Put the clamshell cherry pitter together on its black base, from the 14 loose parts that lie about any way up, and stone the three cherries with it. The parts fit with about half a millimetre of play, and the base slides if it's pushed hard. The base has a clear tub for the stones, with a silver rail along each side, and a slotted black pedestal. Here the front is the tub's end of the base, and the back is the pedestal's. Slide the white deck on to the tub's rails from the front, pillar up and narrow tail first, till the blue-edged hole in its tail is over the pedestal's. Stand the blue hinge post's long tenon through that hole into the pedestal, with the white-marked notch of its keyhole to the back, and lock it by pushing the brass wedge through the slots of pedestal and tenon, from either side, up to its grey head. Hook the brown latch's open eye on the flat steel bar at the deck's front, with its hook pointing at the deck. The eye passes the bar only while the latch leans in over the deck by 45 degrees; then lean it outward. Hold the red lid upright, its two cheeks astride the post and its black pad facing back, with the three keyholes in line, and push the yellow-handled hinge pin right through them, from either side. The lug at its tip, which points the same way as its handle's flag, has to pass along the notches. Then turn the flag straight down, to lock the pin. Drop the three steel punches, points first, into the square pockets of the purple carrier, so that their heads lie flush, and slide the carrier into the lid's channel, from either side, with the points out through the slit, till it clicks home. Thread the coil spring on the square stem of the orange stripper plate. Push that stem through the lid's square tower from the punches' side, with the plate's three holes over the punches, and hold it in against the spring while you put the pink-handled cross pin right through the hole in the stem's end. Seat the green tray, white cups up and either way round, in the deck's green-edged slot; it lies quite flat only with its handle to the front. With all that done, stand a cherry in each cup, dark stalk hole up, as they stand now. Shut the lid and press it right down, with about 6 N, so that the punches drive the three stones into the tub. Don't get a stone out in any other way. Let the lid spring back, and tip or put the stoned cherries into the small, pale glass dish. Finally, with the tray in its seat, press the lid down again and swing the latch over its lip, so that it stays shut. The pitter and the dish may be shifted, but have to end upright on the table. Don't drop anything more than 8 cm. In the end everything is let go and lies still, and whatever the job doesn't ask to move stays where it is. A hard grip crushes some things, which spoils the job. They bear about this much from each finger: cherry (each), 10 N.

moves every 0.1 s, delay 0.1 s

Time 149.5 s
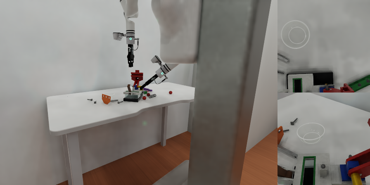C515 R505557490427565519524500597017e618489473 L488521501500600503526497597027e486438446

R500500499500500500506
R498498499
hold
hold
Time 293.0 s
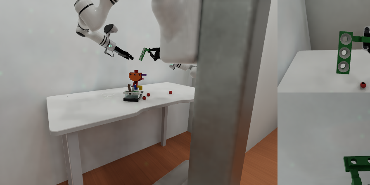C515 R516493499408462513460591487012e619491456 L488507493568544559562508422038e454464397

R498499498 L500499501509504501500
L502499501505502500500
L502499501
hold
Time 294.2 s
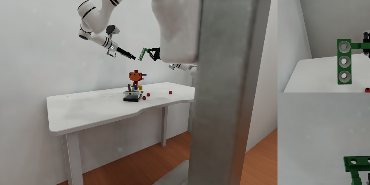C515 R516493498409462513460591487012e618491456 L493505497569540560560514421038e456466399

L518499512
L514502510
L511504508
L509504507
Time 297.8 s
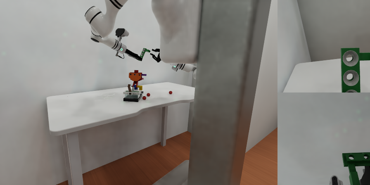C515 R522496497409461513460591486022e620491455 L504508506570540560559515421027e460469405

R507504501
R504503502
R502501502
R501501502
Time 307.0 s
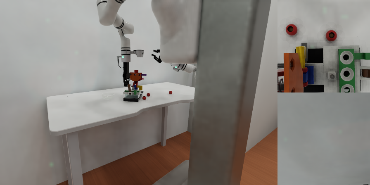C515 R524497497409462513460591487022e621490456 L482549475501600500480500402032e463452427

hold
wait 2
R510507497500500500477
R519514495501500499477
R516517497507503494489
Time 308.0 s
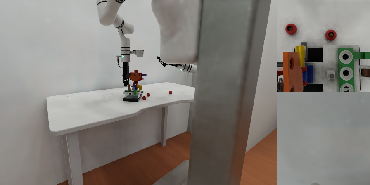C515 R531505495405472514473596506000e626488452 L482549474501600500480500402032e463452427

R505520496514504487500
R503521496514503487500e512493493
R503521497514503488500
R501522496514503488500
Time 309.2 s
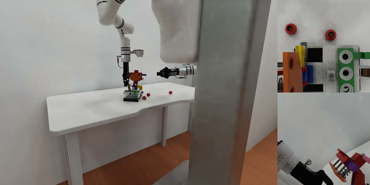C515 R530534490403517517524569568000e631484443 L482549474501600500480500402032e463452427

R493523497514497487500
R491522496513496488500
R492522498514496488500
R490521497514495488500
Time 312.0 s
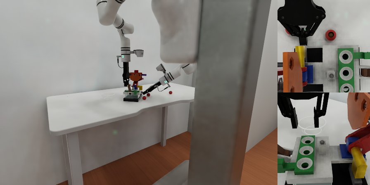C515 R508567490420558517521501598000e619488473 L482549474501600500480500402032e463452427

R498498500
R498498500
R498498500
R498498500
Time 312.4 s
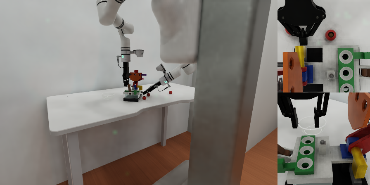C515 R508566490420558517520500598000e619488474 L482549474501600500480500402032e463452427

R498499500
R499499500
hold
hold
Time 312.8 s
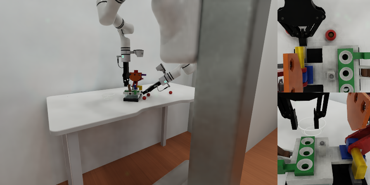C515 R508566490420557517520500598000e619488473 L482549474501600500480500402032e463452427

hold
R506500498
R512500496
R522502495
R527504495
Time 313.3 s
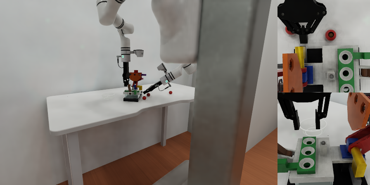C515 R511565489419557517520500598000e622488467 L482549474501600500480500402032e463452427

R530505493
R528505490e511498462
R523504491
R518502495
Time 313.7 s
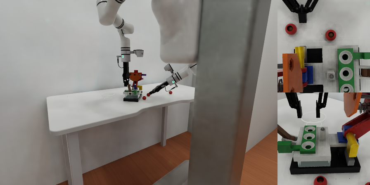C515 R521566487420557517520499598000e628488455 L482549474501600500480500402032e463452427

R515502496
R513503497
R512503497
R511502497
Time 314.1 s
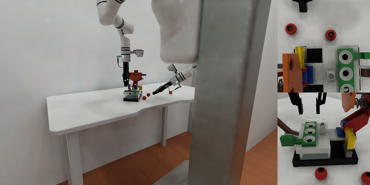C515 R525566486419557517520500598000e629486450 L482549474501600500480500402032e463452427

R510503498
R511503499
R511503498
R508503498
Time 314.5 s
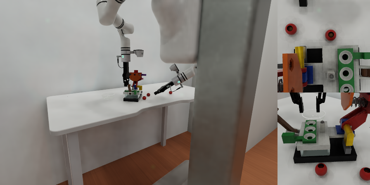C515 R528566485419557517520500598000e630486448 L482549474501600500480500402032e463452427

R505503499
R504502499e503499504
R503502499e503499504
R503502500
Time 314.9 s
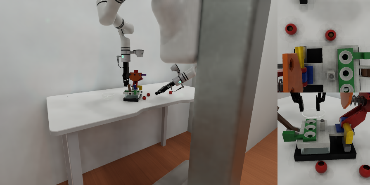C515 R529566485420557517520500598000e631485448 L482549474501600500480500402032e463452427

R502502500
R502502500
R502502499
hold
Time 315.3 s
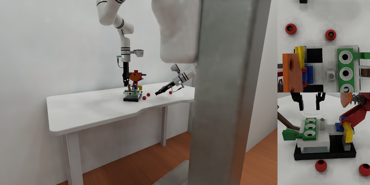C515 R529566485420557517520500598000e631485448 L482549474501600500480500402032e463452427

hold
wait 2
R508495497 L504491500500498500500
R515489494 L508482500500496501500
R523484491 L515471501501495501500
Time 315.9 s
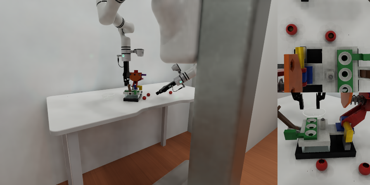C515 R532564484420557517520500598000e635483447 L483545474501600499484499401032e463450428

R529481488 L520465500501493500500
R526484489 L526474500501490500500
R520488492 L530486500500488501500
R512491496 L525493500500493500500
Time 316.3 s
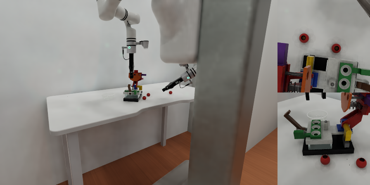C515 R542557480420557516520500598000e642477442 L493535474500600500501500400032e463446430

R505496499 L520505500501496500500
L515514499500495501500
L517515498500496500500
L513512500500496500500
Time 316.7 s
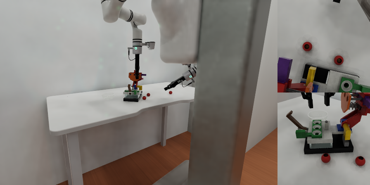C515 R543557479420558516520500598000e643475441 L500538474499600501508501400032e467448433

L509509499
L506508500500499499500
L505508500500498499500
L504508499
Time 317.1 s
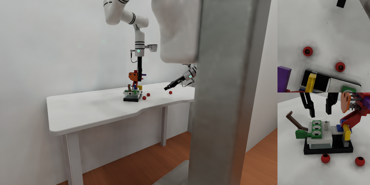C515 R543556480420557516520500598000e643475441 L502541474499600501511501401032e469450433

L505508499
L505508499500498500500
L505508499
L504505500
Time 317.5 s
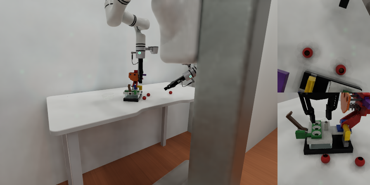C515 R543556480420557516520500598000e643475441 L504544474499600501513501401032e470452434

L502503500
hold
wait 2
L510509501500499500506
L520517502500499500506
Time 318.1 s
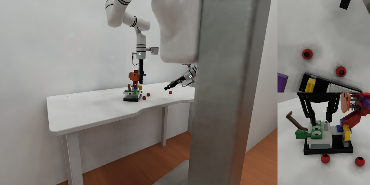C515 R543556480420557516520500598000e643475441 L505546474499600501514501401034e472454434

L520521501
L512522500
L505523500
L503524499
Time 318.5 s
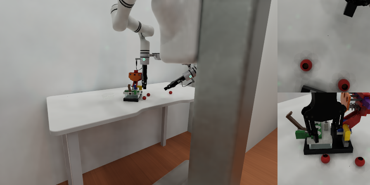C515 R543556480420557516520500598000e643475441 L510554475499600501514501401038e477457435

L502522499
L501520499
L501512499
L502510499e504499503
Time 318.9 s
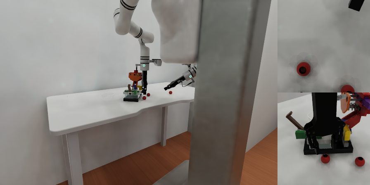C515 R543556480420557516520500598000e643475441 L510562474499600501514501401038e480461435

L501511500e504498503
L501510502
L502507501
L502506499
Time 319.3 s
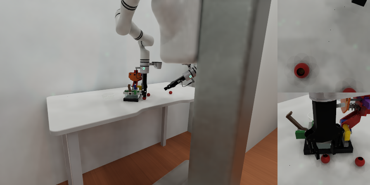C515 R543556480420557516520500598000e643475441 L510566475499600501514501401038e481462435

L501506499
L500507499
L501506500
L501505500
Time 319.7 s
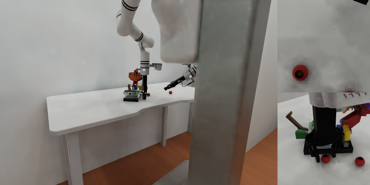C515 R543556480420557516520500598000e643475441 L510569474499600501514501401038e483463435

L501504500e502496504
L500503499500500500491e501495504
L500500503501500500491
L499500502500500500489
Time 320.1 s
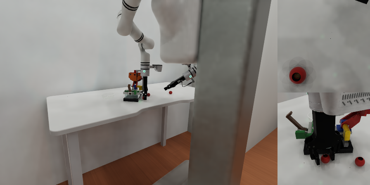C515 R543556480420557517520500598000e643475441 L510570474499600501514501401030e483462436

L499500501500500500493
hold
hold
hold
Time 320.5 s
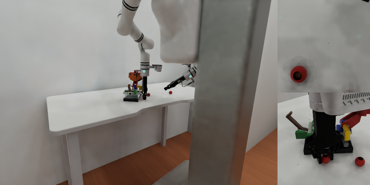C515 R543556480420557517520500598000e643475441 L510570474499600500514501401025e483462436

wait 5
L500490500
L500481500
L501479499
L501481496
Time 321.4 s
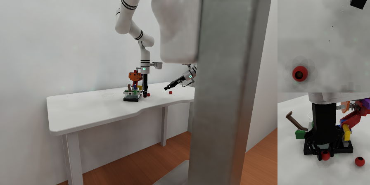C515 R543556480420557517520500598000e643475441 L511564474500600501514501401025e481459436

L504479492
L504476490
L496471488500497500500
L488467487500493501500
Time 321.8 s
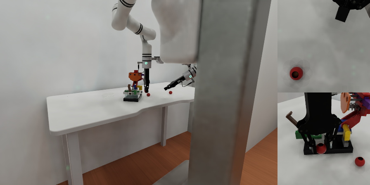C515 R543556480420557517520500598000e643475441 L513554470500600500516500401025e475454436

L477472491500487501500e477479493
L473478495499483501500
L467486500499481501500
L469492502500482500500
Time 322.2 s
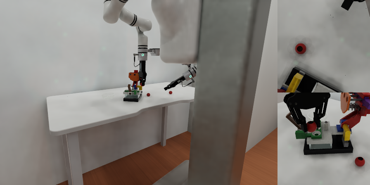C515 R543556480420557517520500598000e643475441 L504545467500600500537500407025e468448433

L479497500500488501500
L483501503499490501500
L485504506499490500500
L484505506500490500500
